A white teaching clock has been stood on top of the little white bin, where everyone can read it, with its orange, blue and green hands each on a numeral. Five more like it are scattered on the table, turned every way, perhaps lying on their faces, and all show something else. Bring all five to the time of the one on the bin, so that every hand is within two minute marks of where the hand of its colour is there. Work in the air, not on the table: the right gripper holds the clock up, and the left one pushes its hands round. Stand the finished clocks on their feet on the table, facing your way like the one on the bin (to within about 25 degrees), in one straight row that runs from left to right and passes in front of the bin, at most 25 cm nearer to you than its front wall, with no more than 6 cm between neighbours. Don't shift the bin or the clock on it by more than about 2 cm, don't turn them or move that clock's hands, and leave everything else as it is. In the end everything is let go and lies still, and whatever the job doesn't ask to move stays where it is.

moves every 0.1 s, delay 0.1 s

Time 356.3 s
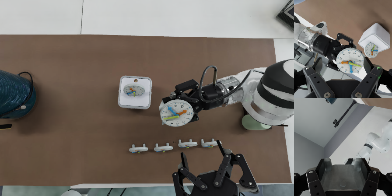C582 R514605255404498471521564426069e600555169 L534589234506574567416540463085e418550145

hold
hold
R493509494502497496490 L488499498
R487519488503494492490 L476498497
R477532481505490486490 L454495495
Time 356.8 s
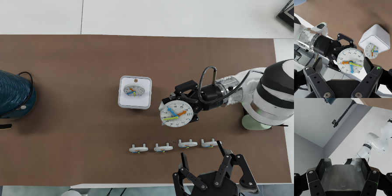C582 R513606254405500469523564427069e600555169 L533589234507575566416541463085e418549143

R469541479507488482490 L436492492502498501500
R463546478508487480490 L423490488504497502500
R461547478509486480490 L417490485505497502500
R462547479508486480490 L417493480504498501500
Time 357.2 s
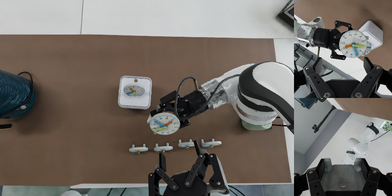C582 R506619245412519457545563436069e597556170 L517587234507576565417540462085e412549126

R463547480508487479490 L420497478
R464546481507488479490 L423500479
R464545481507488479490 L426502479
R463545480507488479490 L429503480
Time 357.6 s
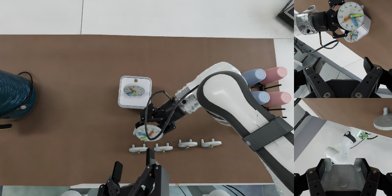C582 R496634236427541446567557452069e591559173 L492583231506574567418542461085e401552106

R463545480507488479490 L431504480
R462545481508488479490 L432503480
R462545481508488479490 L433503479
R461544482508489479490 L438504480
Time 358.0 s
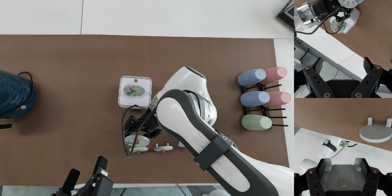C582 R488647229445558440583545467069e584562176 L471581228506573568418542461085e390558095

R460544482508489479490 L442504480498502502500
R460544482508489480490 L454505482498502502500
R459545482508489480490 L463505484498502503500
R459546483509489480490 L480506488499502503500
